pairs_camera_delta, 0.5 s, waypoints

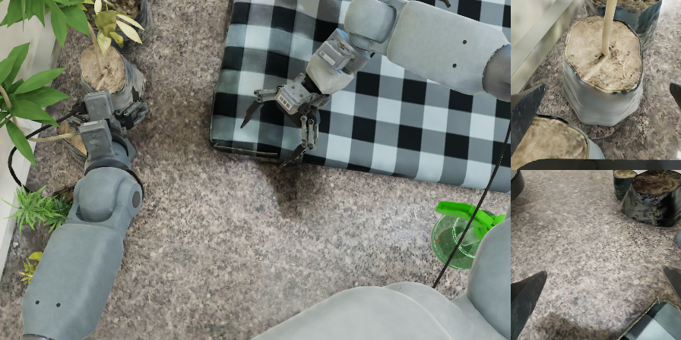R 9 -40 1177, -62 68 38, -68 -71 16, 99. L -282 -146 1263, -18 -64 75, 98 -21 5, 101. Camera 1329, 0 -23 -97

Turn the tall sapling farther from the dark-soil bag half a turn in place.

R: grip=+1 | L: position x=-18 y=-49 z=+61 rotation rx=-0.1 ry=-0.2 rz=+0.1 grip=+1
